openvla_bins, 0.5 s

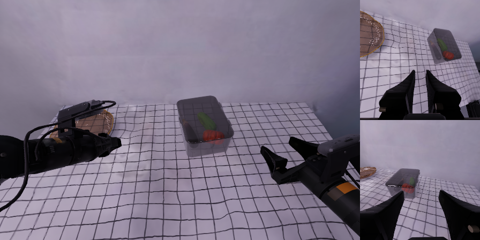R 251 68 410, -27 -49 83, 95 -26 16, 77. L -176 64 429, 36 3 93, 91 -21 -35, 21. Camera 549, -2 -69 -72

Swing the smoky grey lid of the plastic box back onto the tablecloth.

106 116 143 130 126 114 178 159 104 168 92 153 109 0
